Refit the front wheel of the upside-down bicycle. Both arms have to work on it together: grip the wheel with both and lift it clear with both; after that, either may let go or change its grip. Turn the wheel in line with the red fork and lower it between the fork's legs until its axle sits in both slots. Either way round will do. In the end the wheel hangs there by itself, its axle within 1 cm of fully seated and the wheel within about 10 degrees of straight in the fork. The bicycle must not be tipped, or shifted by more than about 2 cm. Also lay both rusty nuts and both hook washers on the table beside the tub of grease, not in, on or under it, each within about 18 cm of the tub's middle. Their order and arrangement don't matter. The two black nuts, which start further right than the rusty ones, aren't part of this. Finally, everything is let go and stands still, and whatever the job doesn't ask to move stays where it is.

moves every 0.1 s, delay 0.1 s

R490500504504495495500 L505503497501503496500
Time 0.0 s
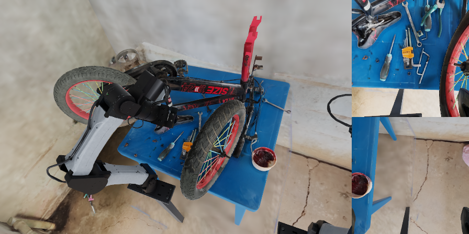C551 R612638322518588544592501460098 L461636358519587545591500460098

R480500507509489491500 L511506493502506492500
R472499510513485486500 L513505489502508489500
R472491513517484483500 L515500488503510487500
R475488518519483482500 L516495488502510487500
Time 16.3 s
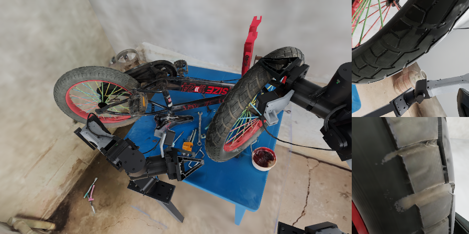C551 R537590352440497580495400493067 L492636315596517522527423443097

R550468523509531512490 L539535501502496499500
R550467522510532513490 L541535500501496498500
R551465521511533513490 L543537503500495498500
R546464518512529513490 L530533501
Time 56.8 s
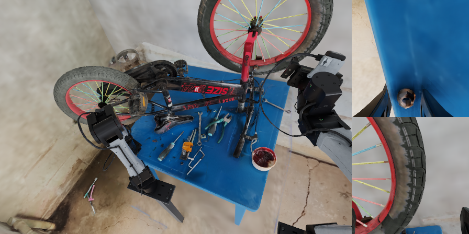C551 R586614380537495593590526466097 L397737371486599509560501580031

hold
hold
L500500500500501500477
L500500500500501500477
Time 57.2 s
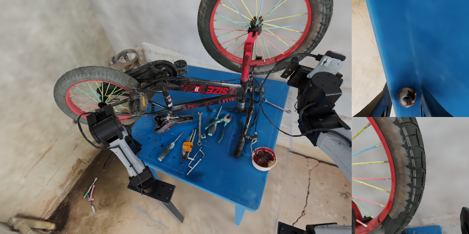C551 R586614380537495593590526466097 L397737371486599509560501580020

L500500500500501500489
L500500500500500500494
L500500500500500500494
L500500500500500500494
L503484499
L505468497
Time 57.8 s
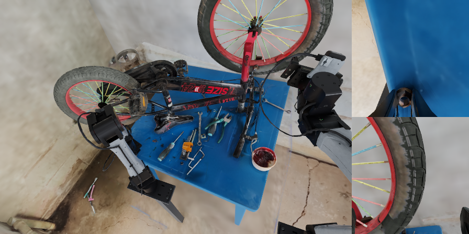C551 R586614380537495593590526466097 L397737371486599509560501580015

L504469498
L502477499
L503492498
L502496498
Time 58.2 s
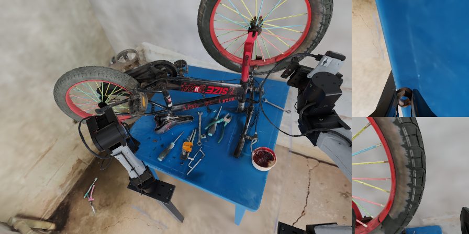C551 R586614380537495593590526466097 L397730370486599509560501580015

L500495501
L500495503
L499495504
L498495505
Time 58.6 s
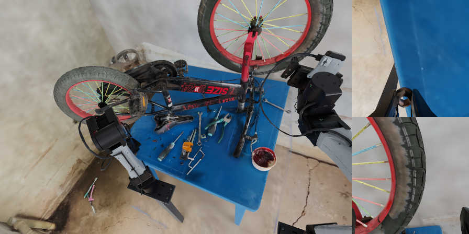C551 R586614380537495593590526466097 L398730369487599507560502580015

L497496504
L498497503
L499499502
hold
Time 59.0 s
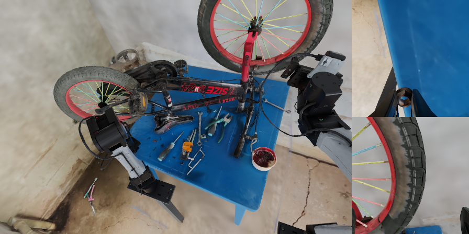C551 R586614380537495593590526466097 L398729370486599509560501580015

hold
L508493499506506499490
L516485498512513499490
L531484496515519498490
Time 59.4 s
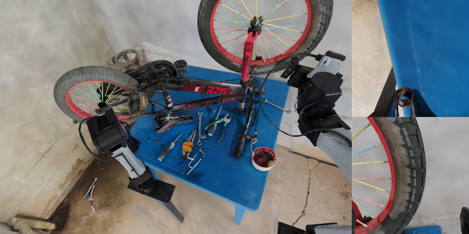C551 R586614380537495593590526466097 L399726370486598514562498579015

L541487497515523498490
L535496499510519497490
L537499500506517497490
L539500500505516498490
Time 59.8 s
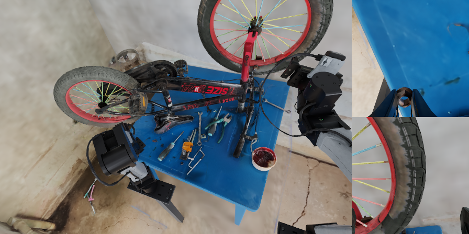C551 R586614380537495593590526466097 L408722369489595528575489565015

L547500498505518499490
L534501496503512498490
L532503494500509498490
L535506492498508499490
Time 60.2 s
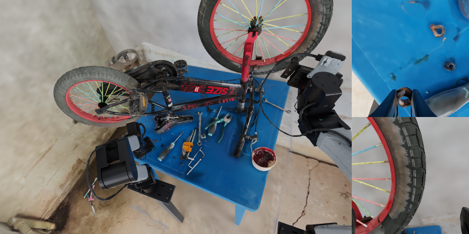C551 R586614380537495593590526466097 L420720370494593535585486550015

L545506490498510500490
L533506490498506500490
L529506490497503501490
L530507489496503501490
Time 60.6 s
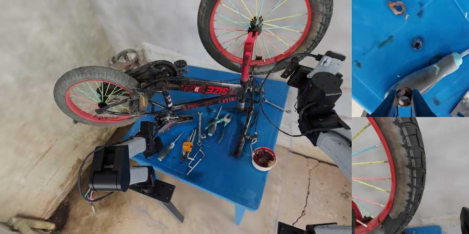C551 R586614380537495593590526466097 L434720369499593536591486538015

L538507489495506502490
L527506492496503502490
L527503496497501502490
L530502496498502502490
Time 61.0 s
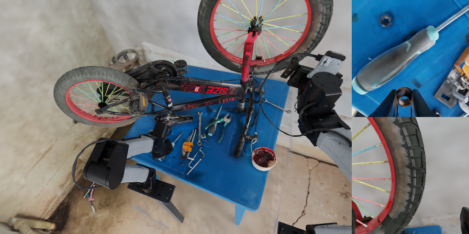C551 R586614380537495593590526466097 L446721366501595532595489529015

L538503494497505503490
L528504495498503503490
L526504495498502503490
L528504493498503503490
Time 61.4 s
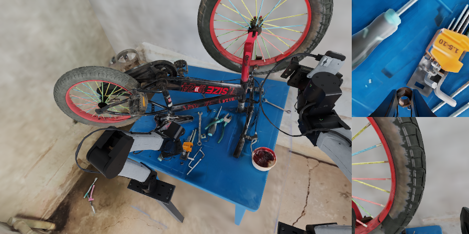C551 R586615380537495593590526466097 L458721364503595530598491520015

L536504491497505503490
L528504493498504503490
L526504491498504503490
L527504489498505504490
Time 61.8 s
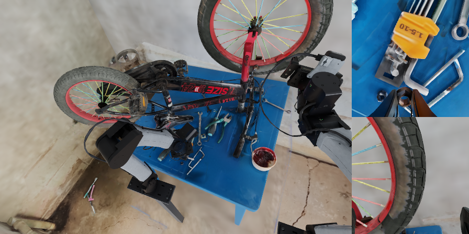C551 R586615380537495593590526466097 L470721362504596529599492512015

L534505486498507504490
L526505489498505504490
L523505488499505504490
L524505487500506504490
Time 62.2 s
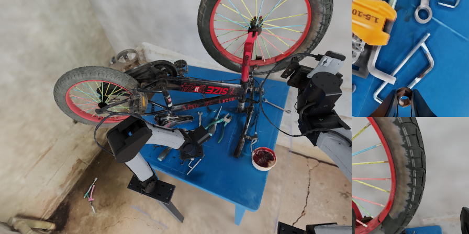C551 R586615380537495593590526466097 L482720359507596528600492503015

L531506483500509505490
L524506487500507504490
L523506487500506504490
L523507486501507504490
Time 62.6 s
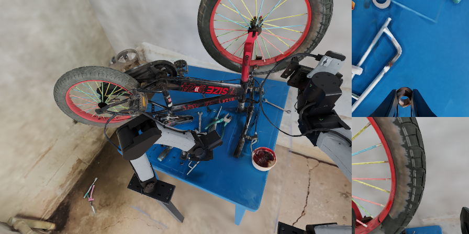C551 R586615380537495593590526466097 L494720354509596528599493493015

L530507482501509504490
L523507485501508504490
L522508486501508504490
L523509485501508505490
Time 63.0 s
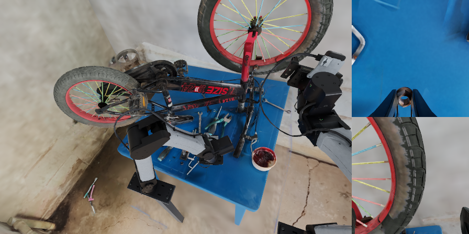C551 R586615380537495593590526466097 L505720348512595528598492483015

L529510482502510505490
L523510485501509505490
L521511486501509505490
L522513486501509506490
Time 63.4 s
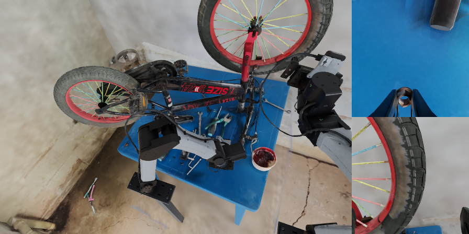C551 R586615380537495593590526466097 L515720342515595527596492473015

L528515482502512506490
L521515484501511506490
L520517485501511506490
L521520487500510507490
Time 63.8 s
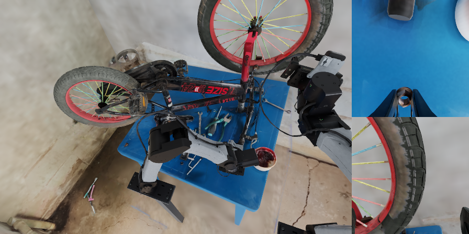C551 R586615380537495593590526466097 L526721336517595527593493463015

L526523485500511507490
L520522485500511507490
L512525487499509507490
L506527491499507508490
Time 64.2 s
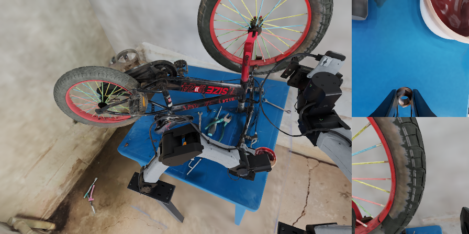C551 R586615380537495593590526466097 L536724332518595526589495455015

L505529493498506508490
L503528493498506507490
L501525493498506506490
L500522493498505506490
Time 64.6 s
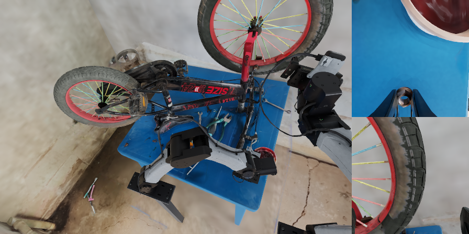C551 R586615380537495593590526466097 L539729331516596525588497452015

L499521494498505505490
L499521494498504505490
L498522494499504505490
L500522494499504505490
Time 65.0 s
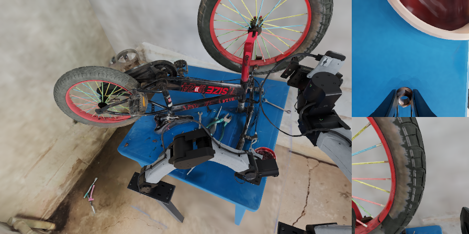C551 R586615380537495593590526466097 L541731330516596524587498451015

L498520495499504505490
L496517497499503505490
L494515498499503505490
L493515498499502505490
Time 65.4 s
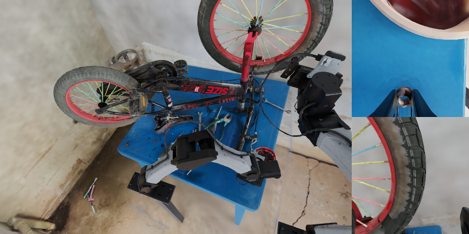C551 R586615380537495593590526466097 L543732329516596524586498449015

L492516498499502505490
L492516498499502505490
L493514498499502504490
L495508498499502503490
